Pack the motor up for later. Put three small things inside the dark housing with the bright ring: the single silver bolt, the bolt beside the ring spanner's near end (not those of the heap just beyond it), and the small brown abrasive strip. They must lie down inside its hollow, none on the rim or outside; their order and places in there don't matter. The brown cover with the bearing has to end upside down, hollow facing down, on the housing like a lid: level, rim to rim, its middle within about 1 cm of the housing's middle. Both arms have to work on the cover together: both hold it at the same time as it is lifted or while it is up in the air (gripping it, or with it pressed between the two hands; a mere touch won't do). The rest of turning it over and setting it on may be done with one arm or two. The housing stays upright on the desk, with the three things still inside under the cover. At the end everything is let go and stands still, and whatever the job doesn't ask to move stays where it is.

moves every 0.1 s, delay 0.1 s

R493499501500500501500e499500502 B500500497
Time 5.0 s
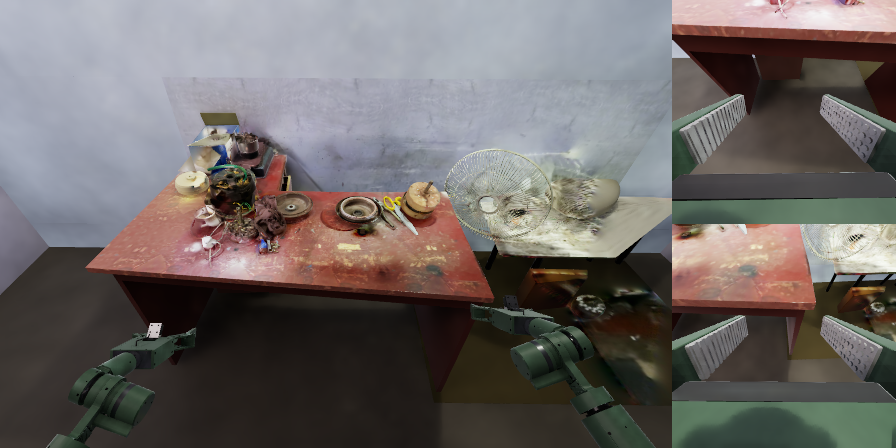C539 R607691390502570572600501497086e612640253 L388700376496568573600504502086e389643236 E500539

R471495505499499505500e497498509
R444489508498497511500e495496518
R421483508496495515500e493493525
R402479503494494516500e490490532
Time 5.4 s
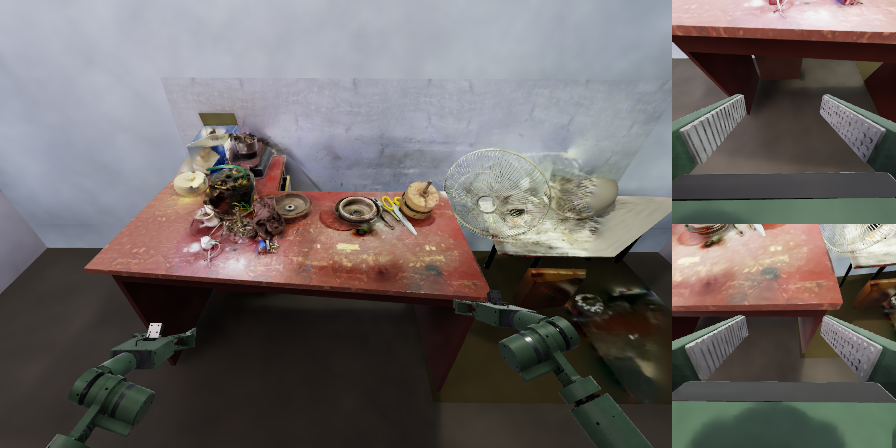C539 R589688392491571569599513499086e610638259 L388700376496568573600504502086e389643236 E500539

R388475494492493516500e488487536
R386475481489491514500e486483539
R389476466486490511500e485479541
R396480451483490507500e484475542
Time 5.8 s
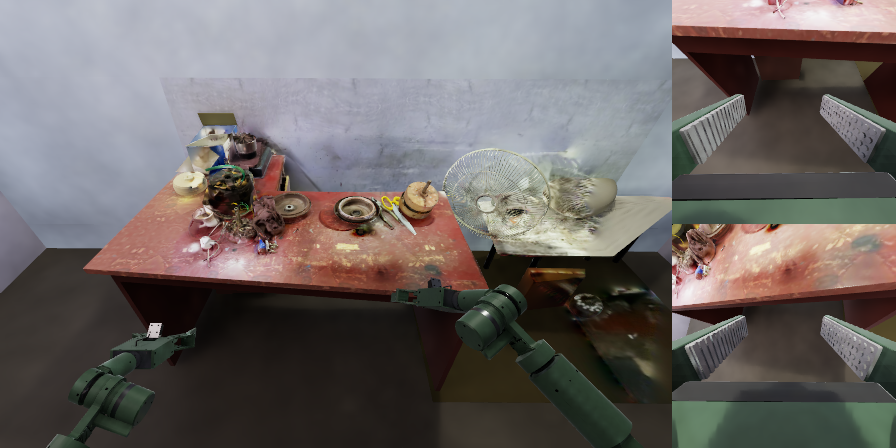C539 R541679385467577555593536506086e604632274 L388700376496568573600504502086e389643236 E500539

R415486443483492502500e483473539
R434494435483492497500e483471536
R458500436484494492500e484470532
R478505441486497488500e484470528
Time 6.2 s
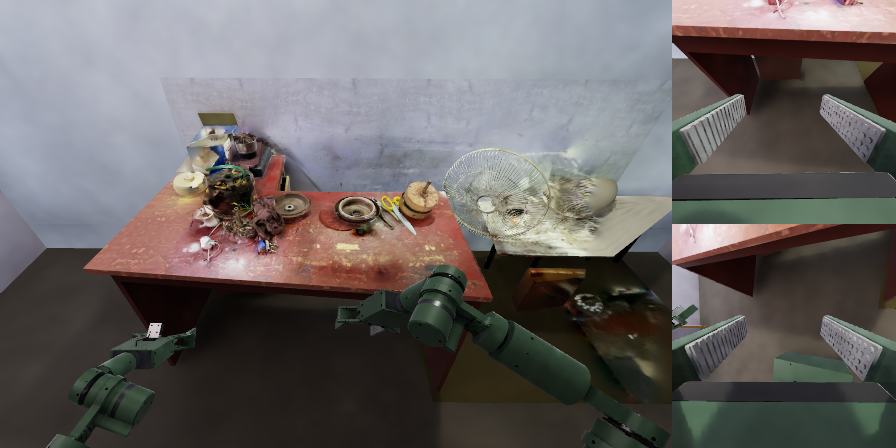C539 R507675357462588527592538506086e597620290 L388700376496568573600504502086e389643236 E500539

R495508446489498486500e485472524
R507508458492499486500e488475518
R512507469494500487500e489479514
R513504479496501490500e492484510
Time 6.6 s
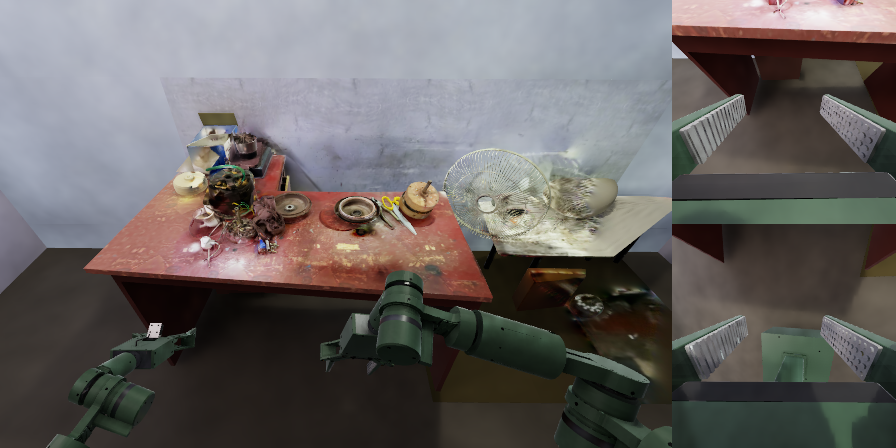C539 R506678335481598511598519504086e591609300 L388700376496568573600504502086e389643236 E500539

R508502489498501494500e496491506
R502501497e498497502
hold
hold
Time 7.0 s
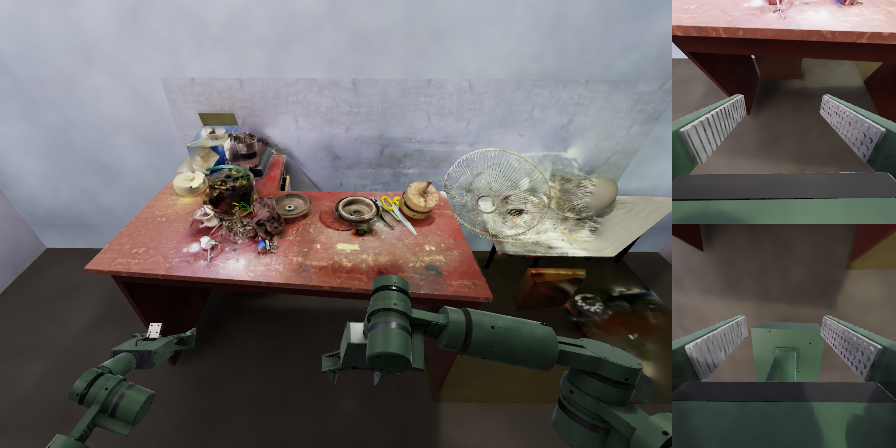C539 R509679331489599508599511502086e589605302 L388700376496568573600504502086e389643236 E500539

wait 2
R500500500499509501500 L507498489496505505500
R500500500498519502500 L514496478493511510500
R500500499496529503500 L523492465489518516500
R500500499495538503500e491517486 L529490453485524520500
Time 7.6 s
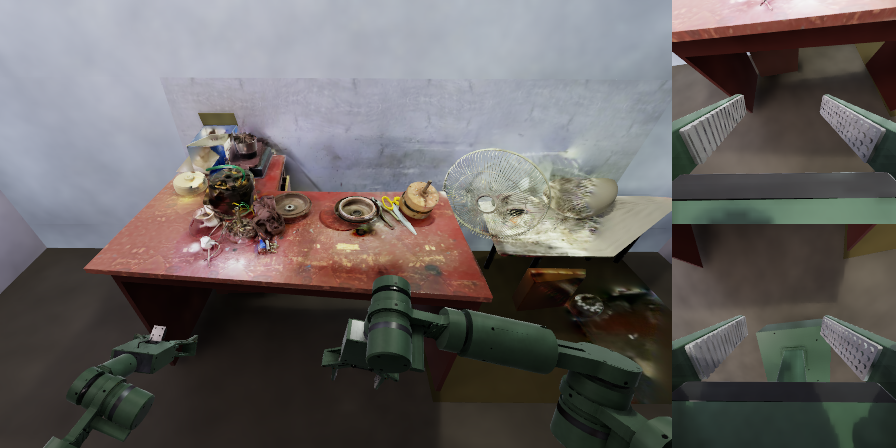C539 R509679331489599509597513480086e588607301 L393699369496574567598515489086e385642236 E500539

R500500499495541503500e488518484 L532489451485527519500
R498501498495541504500 L533489451485528518500
R499501499495540504500 L532489453485529516500
R499500499495539503500 L532488454485530514500
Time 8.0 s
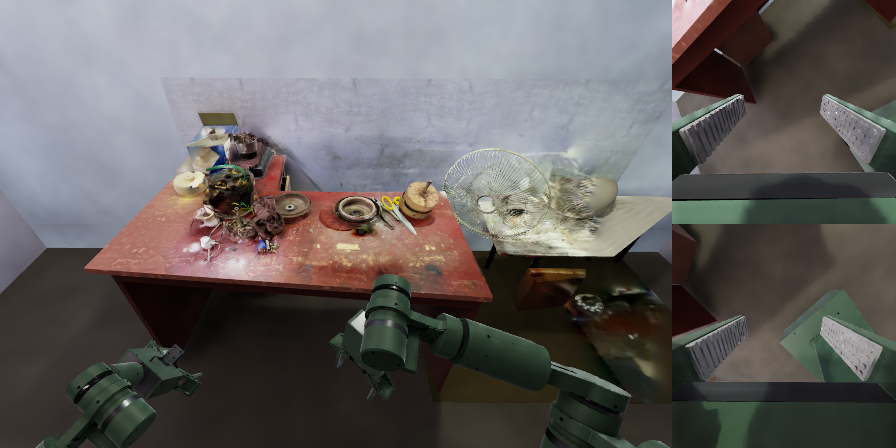C539 R509679331489599508565514426086e585613296 L407695346497587548577533445086e378641240 E500539

R499500499495540503500 L531488452485531512500
R499500499495540504500 L531488453485531510500
R499501499495540504500 L531488453486532509500
R499501499495540503500 L532488455486532507500
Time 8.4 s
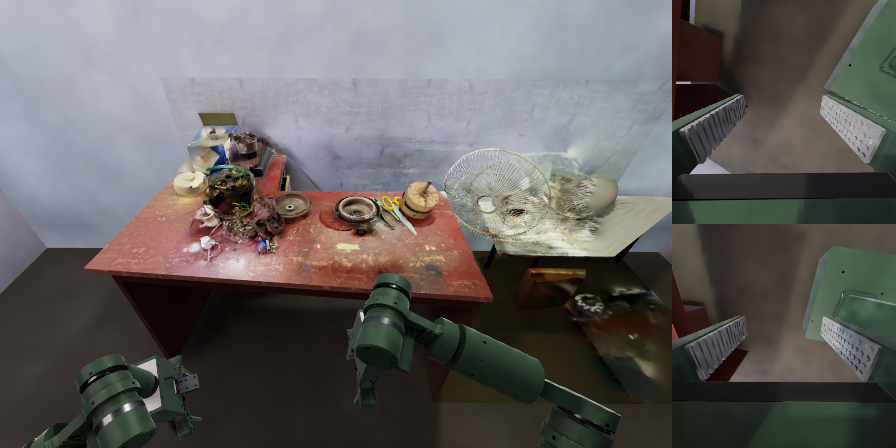C539 R509679331489599508507509401086e581617291 L420690324499596526535525410086e377639252 E500539

R499500498495540503500 L533488453485533505500
R499500498495540504500 L533487452486534503500
R499501499496531503500 L525491464489526501500e527503506
R500501499497522502500 L518493474492518500500e527505499
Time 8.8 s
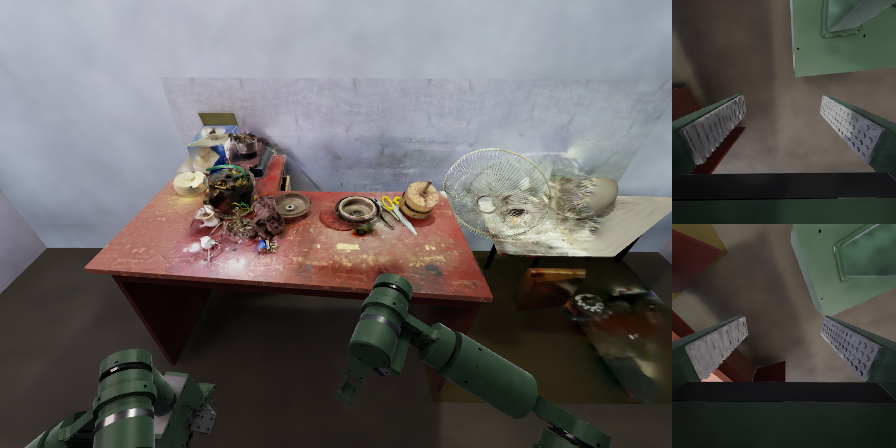C539 R508679332488599508449501414086e577620286 L434685303499600505486505401086e383638262 E500539

R500500499499511501500 L510497486496508500500
L503500498
hold
hold
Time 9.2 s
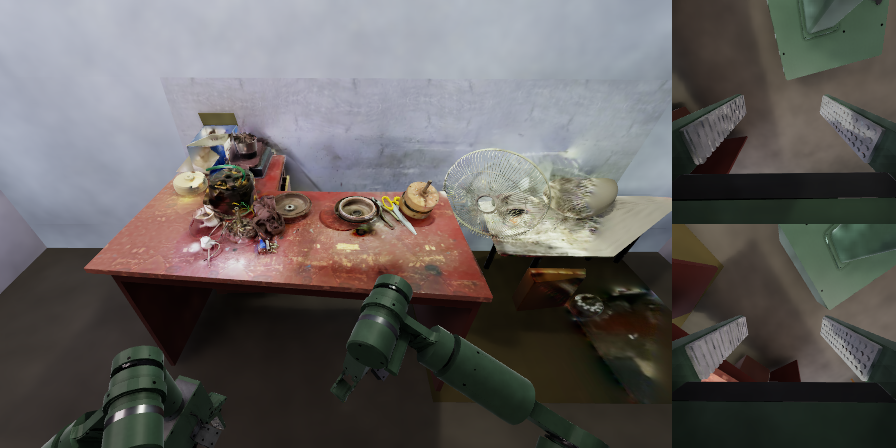C539 R508679332488599508437499422086e575621284 L438684298500600500475500403086e389639262 E500539

hold
B505500500
B510500500
B515500499
B518500499
B520501499
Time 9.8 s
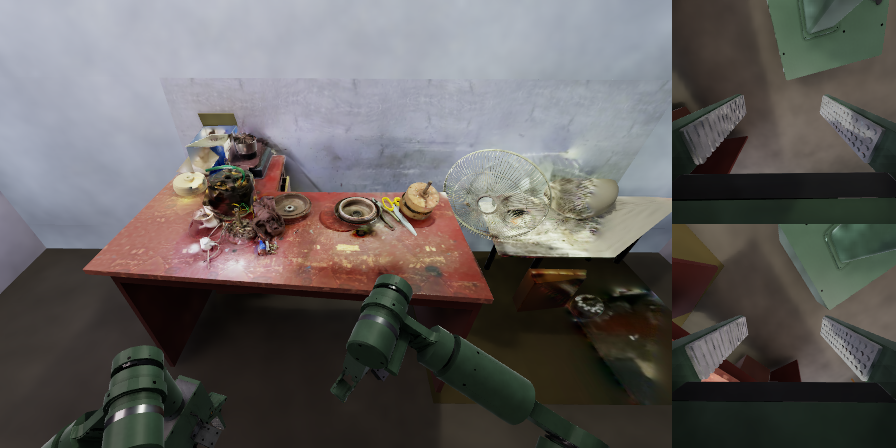C539 R508679332488599508437499422086e575621285 L438684299500600500475500403086e389639262 E500539

B520501499
B520501499
B520501499
B519501498
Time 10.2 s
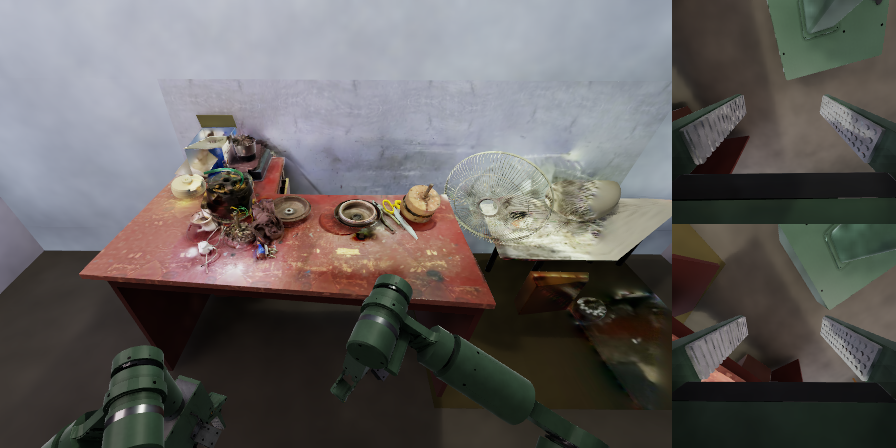C539 R510681337488599508437499422086e577623289 L440686304500600500475500403086e391642267 E500539

B519501498
B519501499
B520501499
B520501499
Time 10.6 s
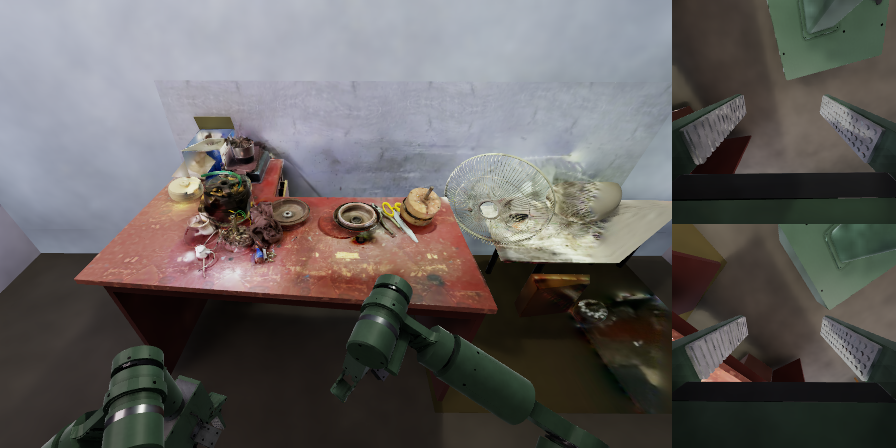C540 R508681334488599508436499423086e575622286 L437686302500600500474500404086e388641266 E500539

B520502499
B520502498
B519502498
B519502498
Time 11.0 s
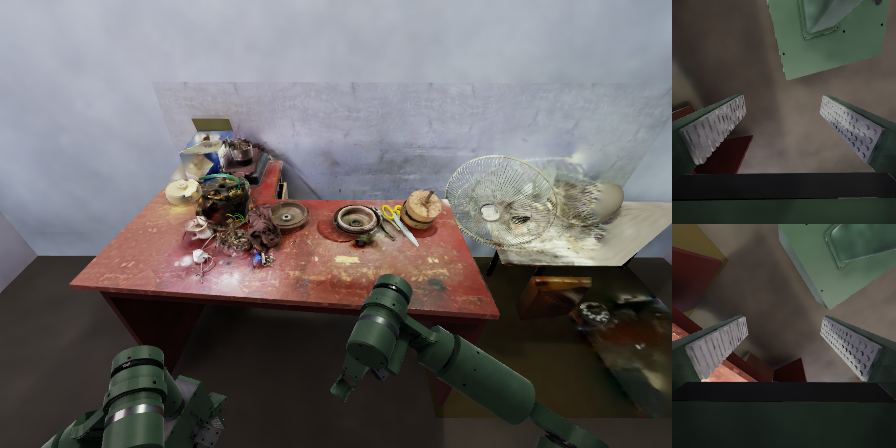C540 R513680331488599508437499423086e580622283 L442685298500600500474500403086e394641262 E500539

B519501499
B520501499
B520501499
B520501498
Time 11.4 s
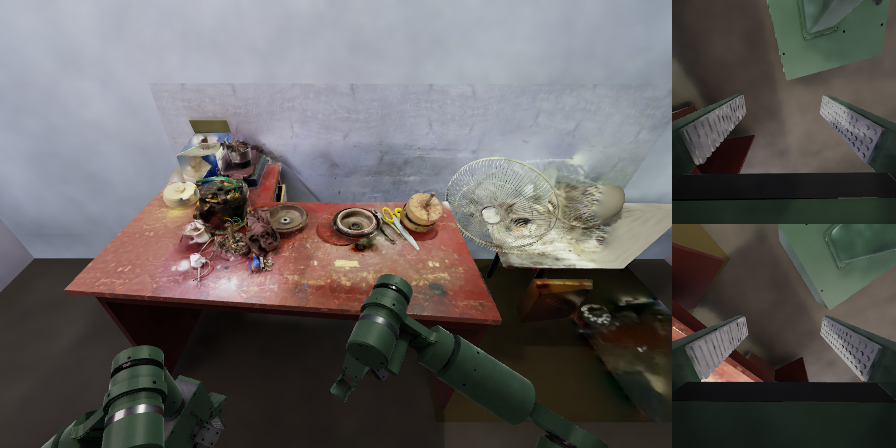C540 R509681330489599508436499423086e575623281 L438686298500600500473500404086e389642262 E500539

B520502498
B520502498
B520502499
B520502499
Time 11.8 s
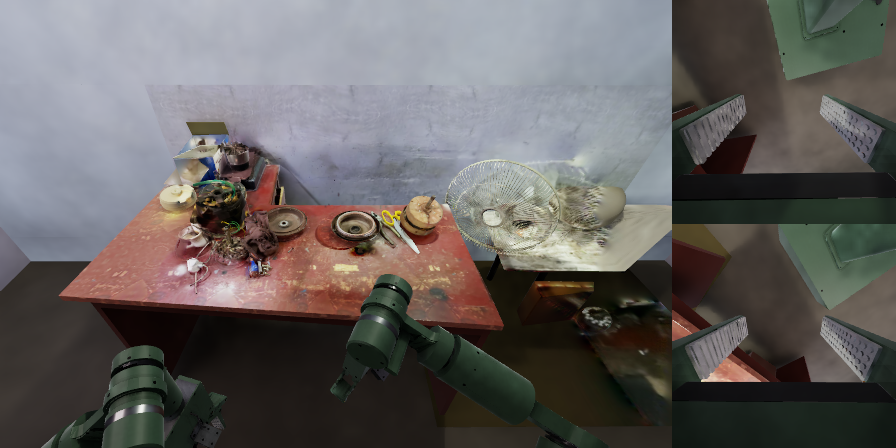C539 R510679334488599508437499423086e576621286 L439684301500600500474500403086e390639264 E500539

B519501499
B519501499
B519501498
B519501498
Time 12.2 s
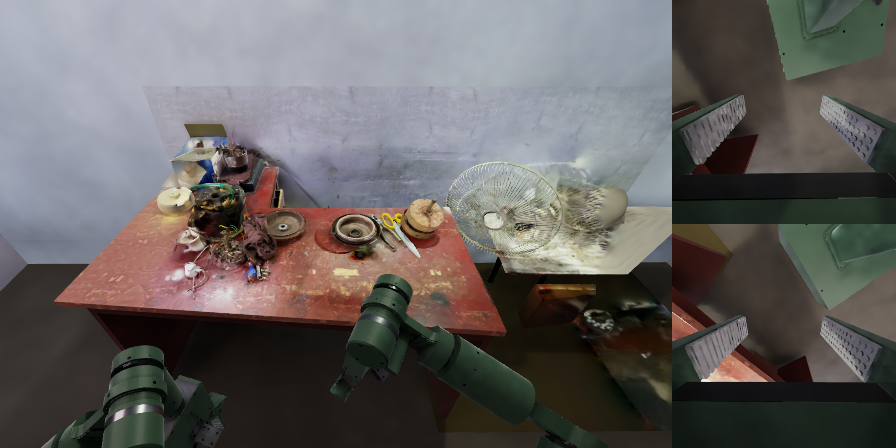C540 R508681332489599508436499423086e575623284 L437686301500600500473500404086e388641265 E500539

B520502498
B520502498
B520502499
B520502499
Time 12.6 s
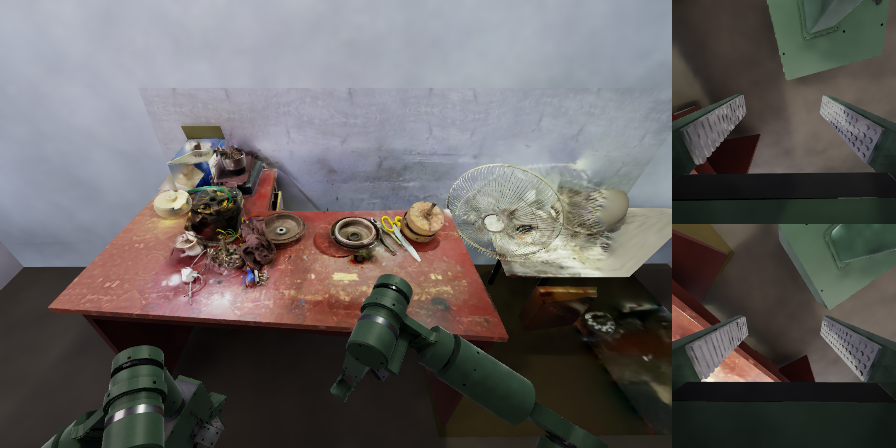C539 R511683331489599508436499423086e577624283 L439688300500600500473500404086e391643264 E500539

B520501499
B519501499
B519501499
B519501498
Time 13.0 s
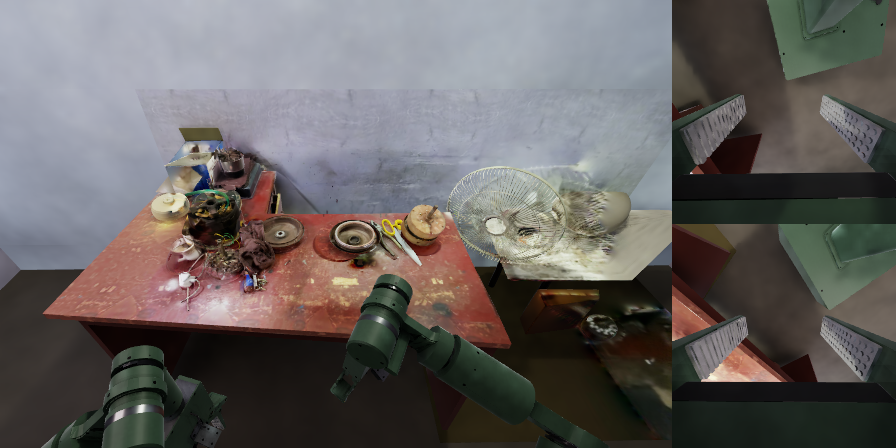C540 R508681333488599508437499422086e575623285 L438686300500600500474500403086e389641263 E500539

B519501498
B520501498
B520501499
B520501499
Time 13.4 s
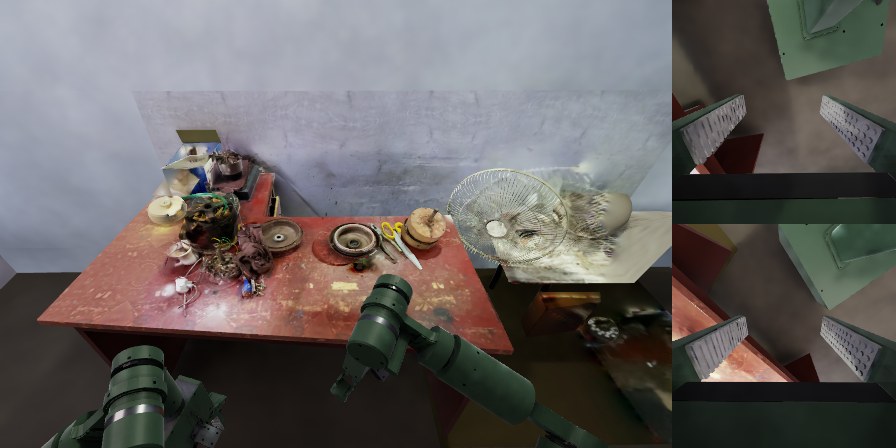C539 R508680334488599508436499423086e574622286 L437685302500600500473500404086e388640266 E500539

B520501499
B520501498
B520501498
B520501498
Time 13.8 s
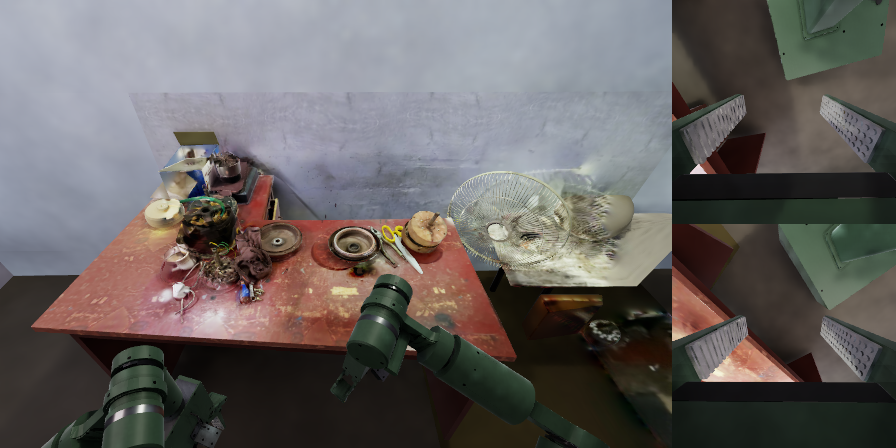C539 R507678335489599508435499424086e573620286 L435684304500600500473500404086e386639268 E500539

B519501499
B519501499
B519501499
B519501499
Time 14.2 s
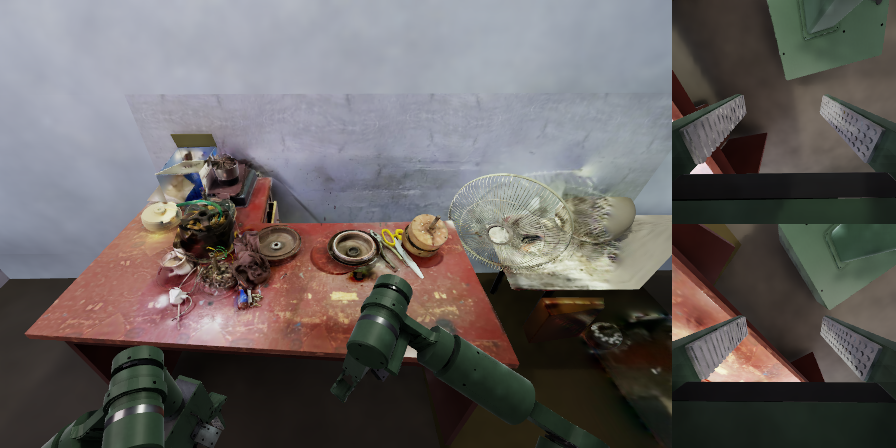C539 R508682334488599508437499423086e575624286 L437687302500600500474500403086e388642265 E500539

B520501499
B520501498
B520501498
B520501498
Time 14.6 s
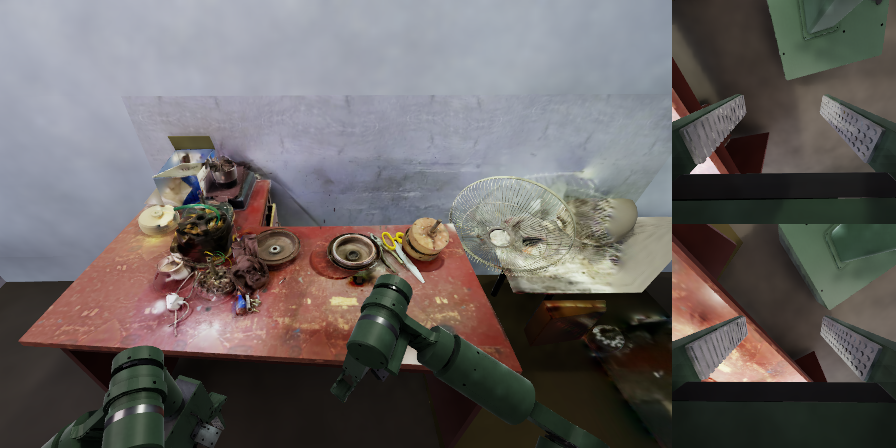C539 R509679333489599508436499423086e575621284 L438685301500600500473500404086e389640265 E500539

B520501498
B519501499
B519501499
B519501499
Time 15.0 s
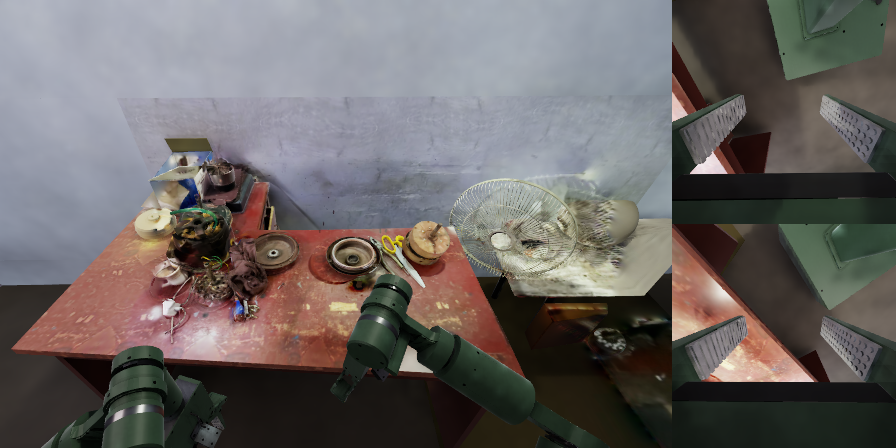C539 R510680331488599508437499423086e577622283 L439685298500600500474500403086e391641262 E500539

B520501499
B520501498
B520501498
B520501498
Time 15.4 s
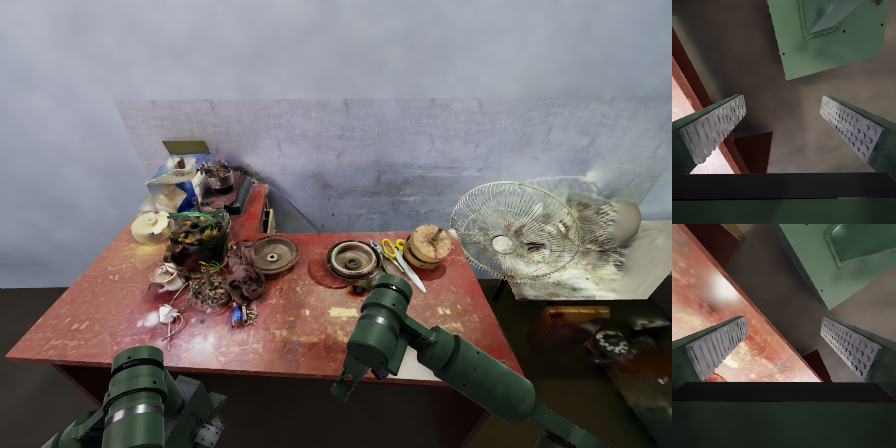C540 R508678328489599508435499424086e574620278 L437683296500600500472500404086e387638261 E500539

B519501499
B519501499
B519501499
B520501499
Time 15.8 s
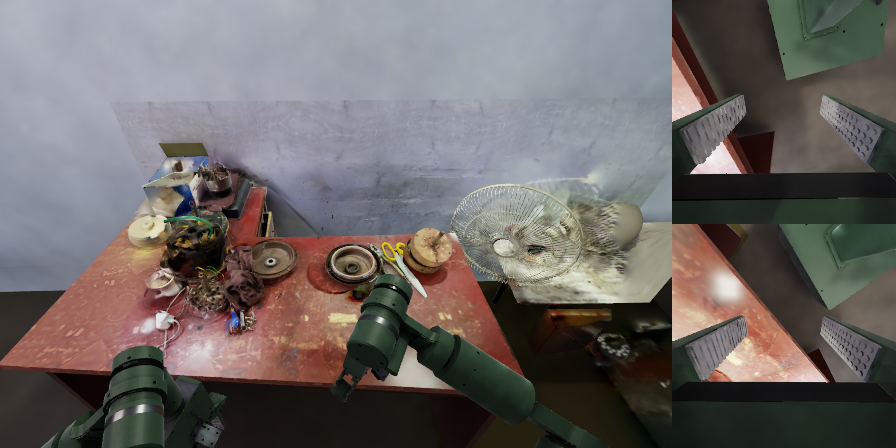C539 R508680331488599508436499423086e574622282 L436685299500600500473500404086e387640263 E500539

B520501498
B520501498
B520500499
B520500499
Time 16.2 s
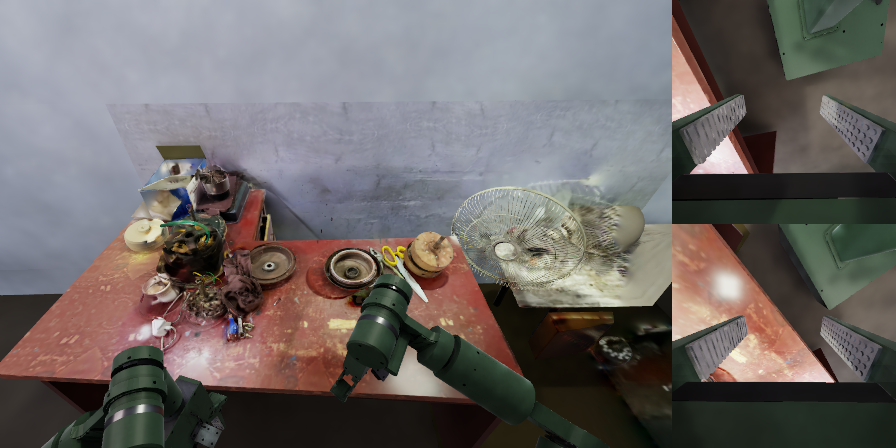C540 R508684332488599508437499423086e575626284 L437689300500600500474500403086e388644263 E500539

B520500499
B520500498
B519500498
B519500498
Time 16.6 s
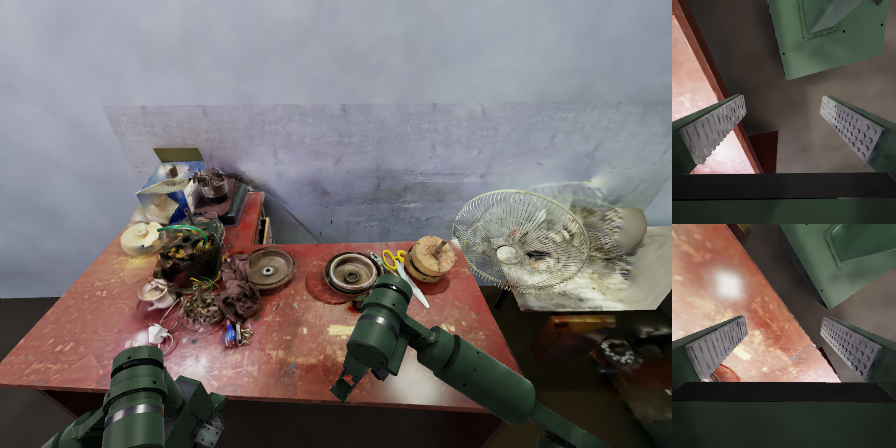C540 R509681331488599508436499423086e576623283 L438687299500600500474500404086e390642262 E500539

B519500498
B519500499
B520500499
B520500499
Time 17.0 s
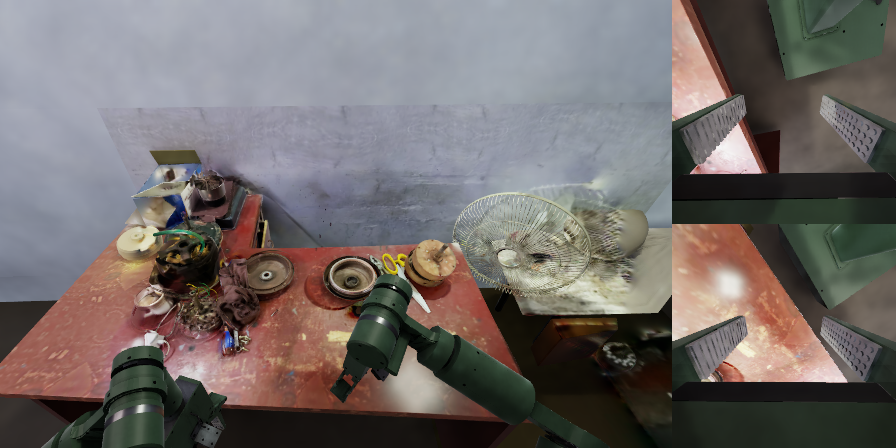C539 R511678336488599508437499423086e578620288 L441683303500600500474500403086e392639266 E500539

B520500499
B520500498
B520499498
B520499498
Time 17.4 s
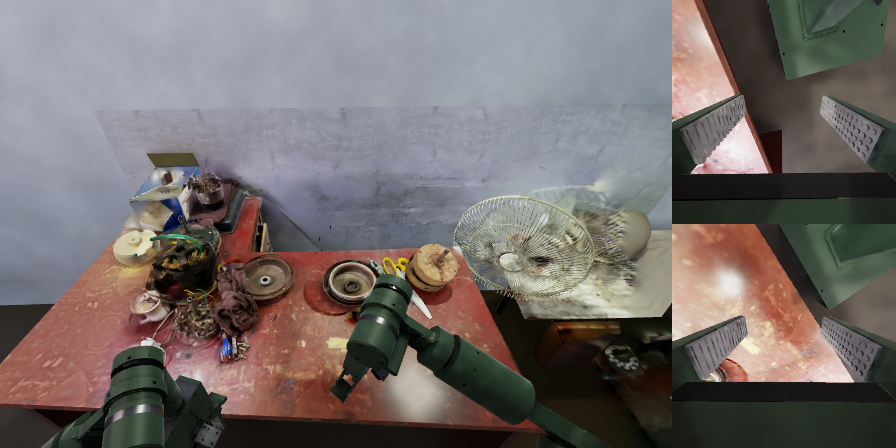C540 R507679332488599508436499423086e573621283 L436685300500600500473500404086e387640264 E500539

B520499499
B520499499
B519499499
B519500499
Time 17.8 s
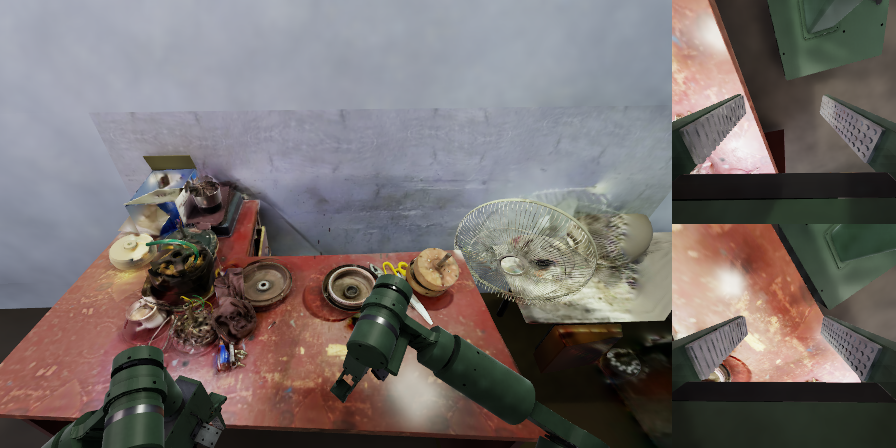C540 R505682330488599508436499423086e572624282 L434687297500600500474500403086e386642261 E500539

B519500498
B520500498
B520499498
B520499499
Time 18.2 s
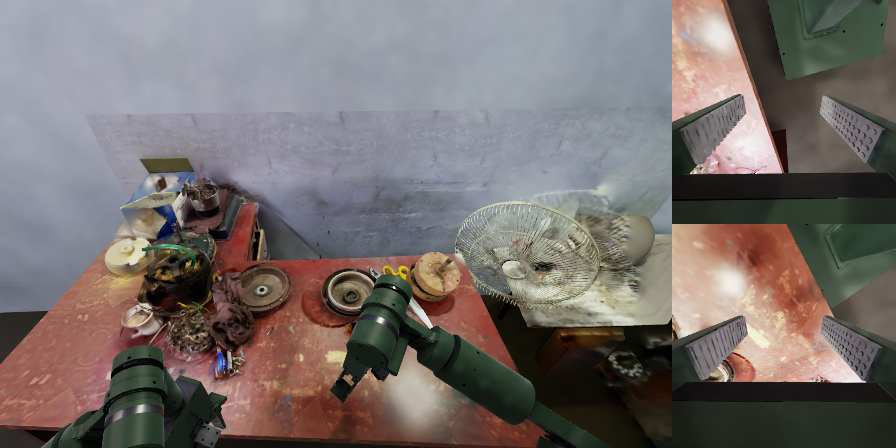C540 R510682332488599508436499423086e576624284 L439687300500600500474500404086e390642264 E500539

B520499499
B520499499
B520500498
B520500498
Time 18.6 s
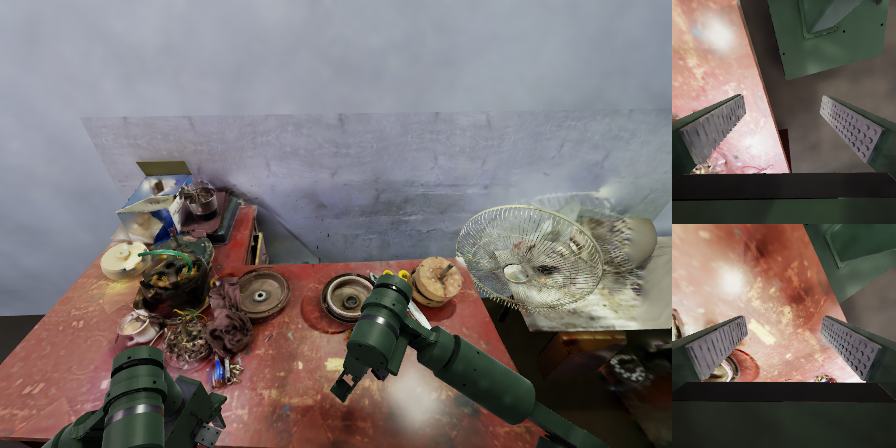C540 R508681331488599508437499422086e575623284 L437686298500600500474500403086e389641262 E500539

B519500498
B519499499
B519499499
B520499499
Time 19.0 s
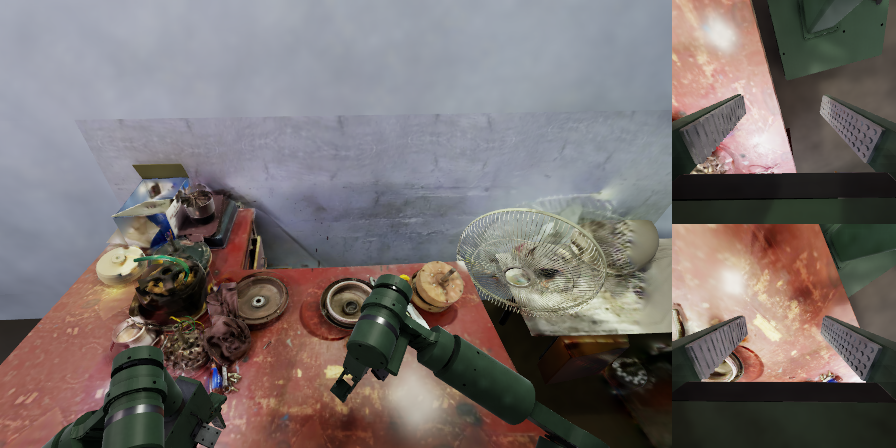C540 R508680331489599508436499423086e575622282 L437685299500600500473500404086e388640263 E500539

B520499499
B520499498
B520499498
B520500498
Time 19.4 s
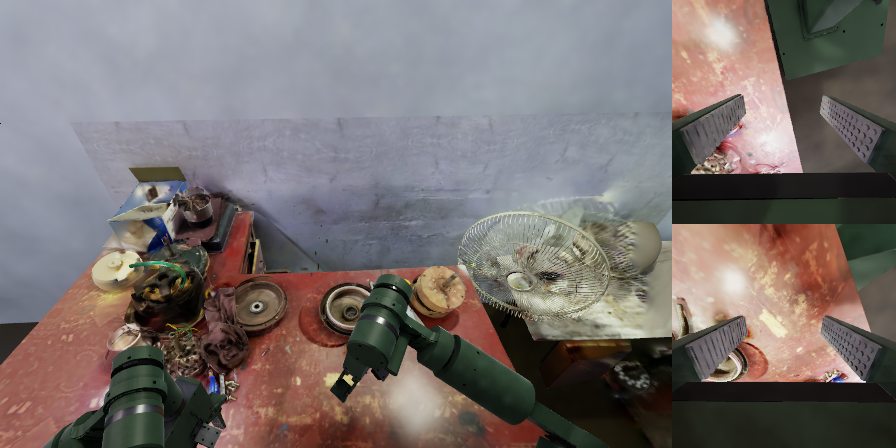C539 R511681331488599508437499423086e577623283 L440686298500600500474500403086e391641262 E500539

B520500499
B520500499
B519499499
B519499498
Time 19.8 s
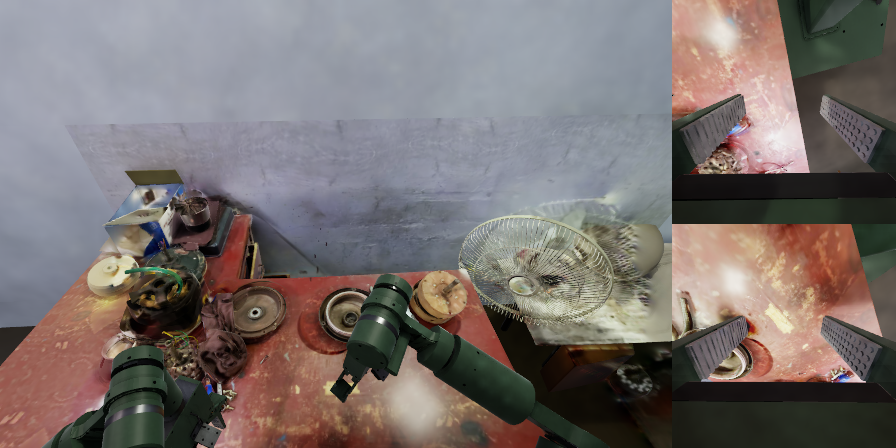C539 R509680332488599508436499423086e575621284 L438685300500600500474500403086e389640263 E500539

B519499498
B520499498
B520500499
B520500499
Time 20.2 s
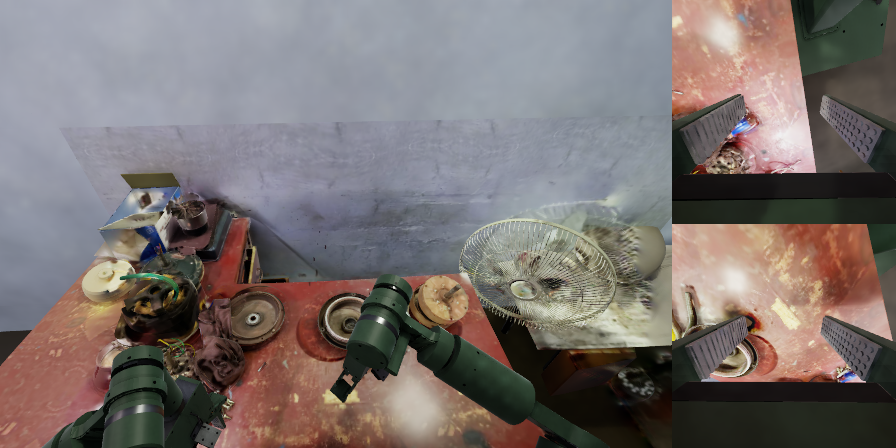C540 R513680331488599508437499422086e580622283 L442685298500600500475500403086e394640261 E500539

B520500499
B520499498
B520499499
B520499499
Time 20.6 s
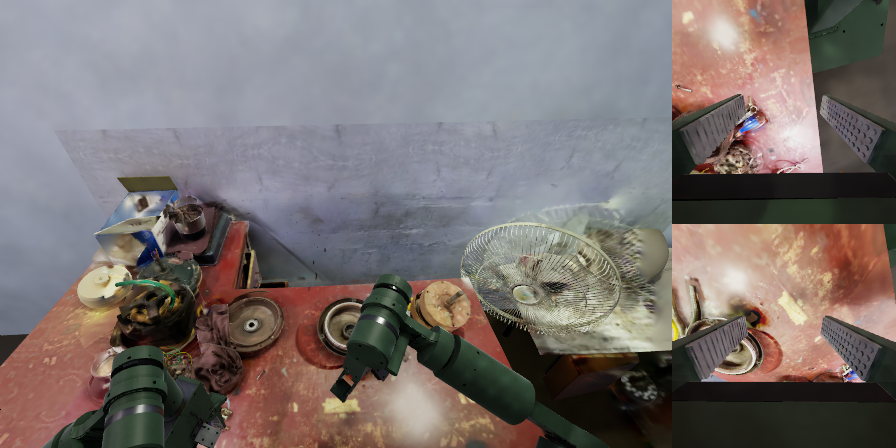C539 R507677330488599508436499423086e574619282 L436682297500600500474500403086e388637261 E500539

B520499498
B519499498
B519499498
B519499498
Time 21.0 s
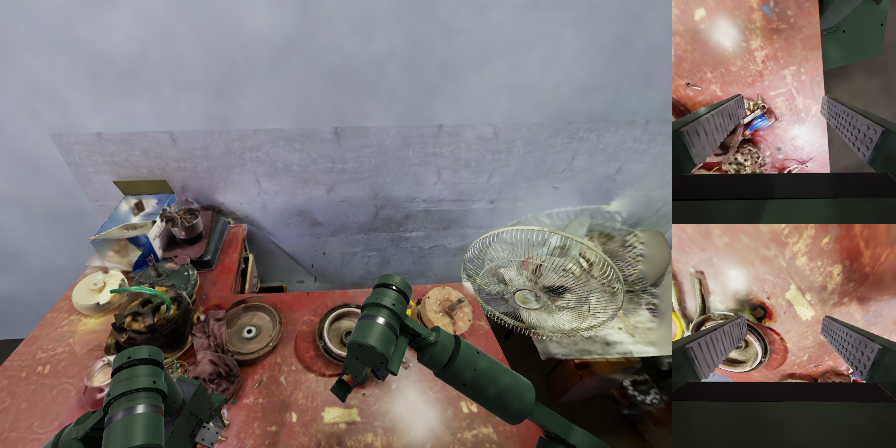C539 R509682331488599508436499423086e576624283 L438687299500600500474500404086e390642262 E500539

B520500499
B520500499
B520500499
B520499499
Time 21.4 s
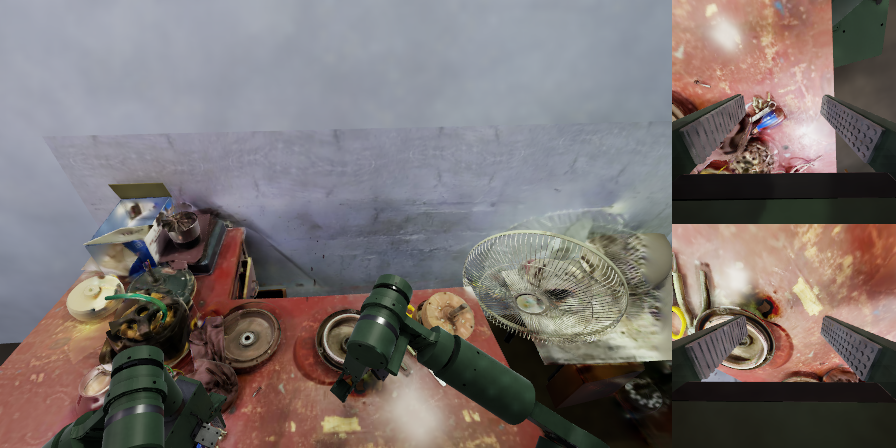C540 R511679328488599508437499422086e578621281 L441684295500600500475500403086e392639258 E500539

B520499499
B520499498
B520499498
B520499498
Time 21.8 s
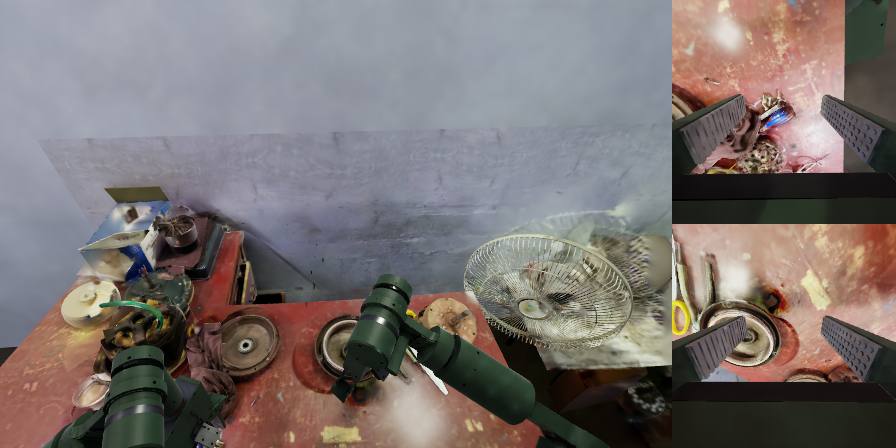C539 R514679330488599508436499423086e581621282 L443684298500600500474500404086e394639261 E500539

B519499499
B519500499
B514500499
B510499499
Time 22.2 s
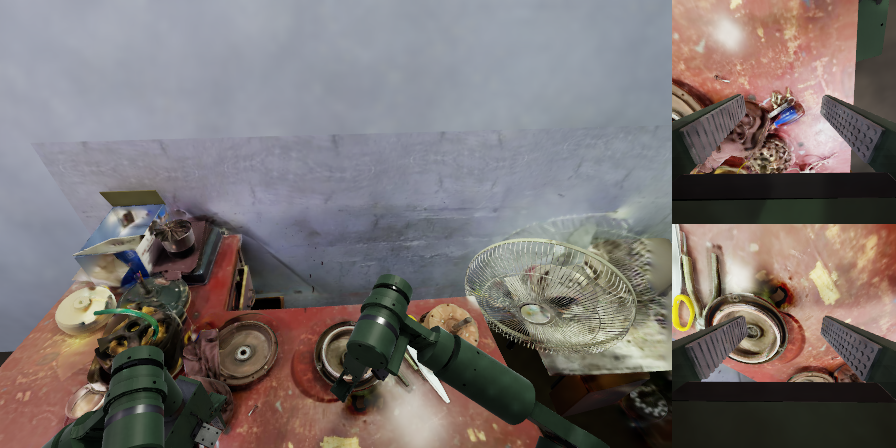C539 R512681327489599508435499424086e578623278 L441686296500600500473500404086e392642260 E500539

B505499499
hold
hold
E500594
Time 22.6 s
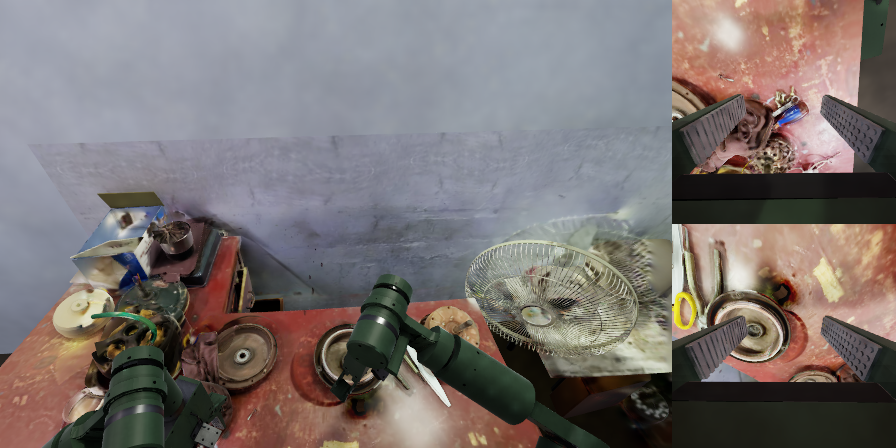C539 R512681327489599508435499424086e578623278 L441686295500600500473500404086e392642259 E500542

E500594
E500550
E500510
hold
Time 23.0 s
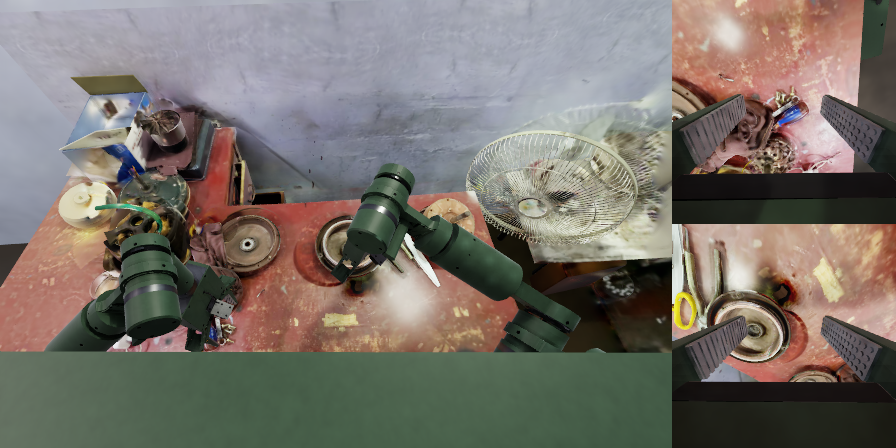C559 R515677325488599508436499423086e581618277 L444682293500600500474500404086e395637256 E500558

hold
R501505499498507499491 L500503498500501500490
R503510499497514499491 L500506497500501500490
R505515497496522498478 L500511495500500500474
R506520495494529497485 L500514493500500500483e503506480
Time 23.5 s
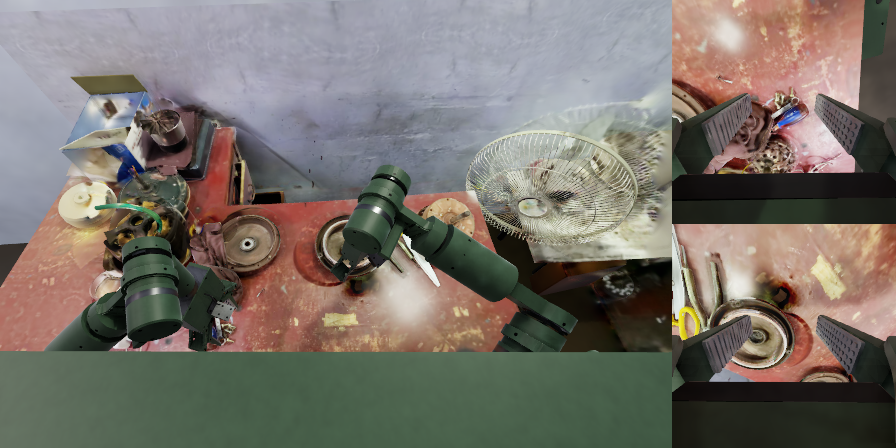C559 R517681325492600506421497439071e579619275 L444684292500600500473500404068e395638254 E500558

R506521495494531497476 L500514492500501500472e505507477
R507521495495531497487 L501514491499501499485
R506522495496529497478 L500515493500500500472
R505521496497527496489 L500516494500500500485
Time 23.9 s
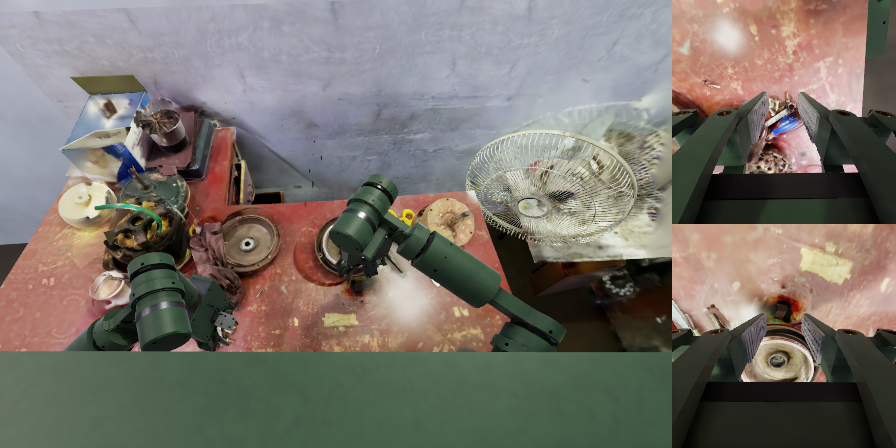C559 R519689324497600501403498477043e575619273 L445690289500600500472500404034e395639248 E500558

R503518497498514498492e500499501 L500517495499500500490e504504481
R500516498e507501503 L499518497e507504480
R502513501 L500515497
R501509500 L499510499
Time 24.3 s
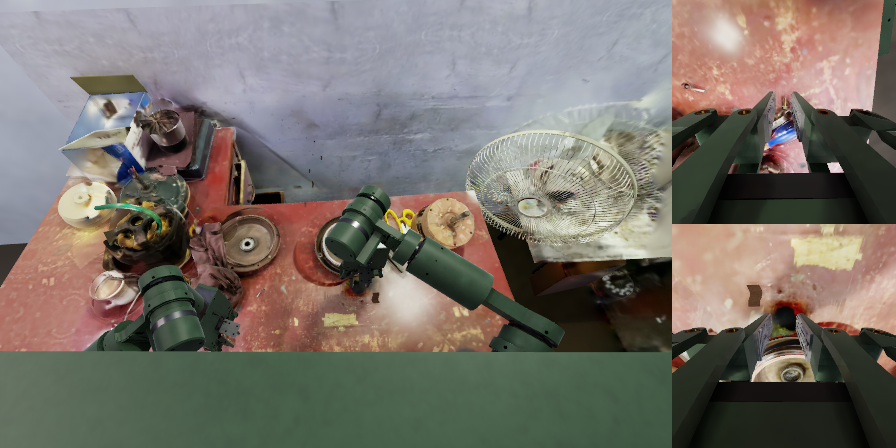C559 R520697323500600499400499494031e575619272 L445697288500600500472500404019e395641242 E500558

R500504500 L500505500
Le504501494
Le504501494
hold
